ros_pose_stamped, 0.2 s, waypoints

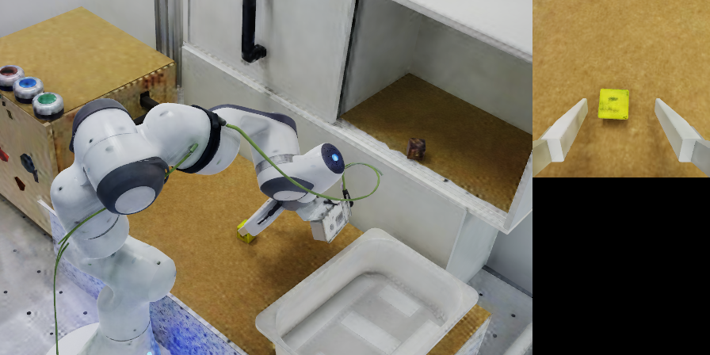R 364 -32 49, -9 55 -83, 98 19 1, 79. Camera -619 -909 1284, 58 50 -64, 69 -72 6
pose: {position: {x: 0.3641, y: -0.0325, z: 0.0491}, orientation: {x: -0.609, y: -0.738, z: -0.189, w: 0.220}}
gripper: {position: 0.0792}

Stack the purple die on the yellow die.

pose: {position: {x: 0.3650, y: -0.0555, z: 0.0963}, orientation: {x: -0.632, y: -0.721, z: -0.187, w: 0.212}}
gripper: {position: 0.0796}
